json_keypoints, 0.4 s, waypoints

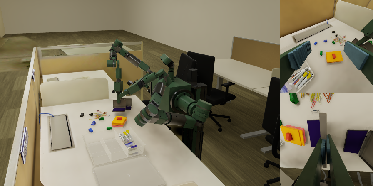R 398 -205 91, 10 26 -96, -42 -86 -27, 3. L 444 53 249, 63 -54 -55, -64 -76 1, 73. Base. Head -18 46. Camera 903 1462 791, -35 -87 -34, -93 38 0
{"right": {"points": [385.8, -235.9, 206.3, 402.3, -195.5, 93.9, 392.8, -215.1, 87.8]}, "left": {"points": [367.6, 117.8, 316.0, 413.7, 17.5, 249.8, 473.5, 88.4, 249.1]}, "base": [0.0, 0.0, 0.000], "head": [-0.313, 0.803]}

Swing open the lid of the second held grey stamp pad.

{"right": {"points": [378.0, -236.1, 169.9, 396.9, -197.4, 57.5, 388.8, -214.9, 51.9]}, "left": {"points": [367.8, 117.8, 316.3, 413.5, 17.9, 249.4, 473.6, 88.0, 249.5]}, "base": [0.0, 0.0, -0.001], "head": [-0.312, 0.801]}
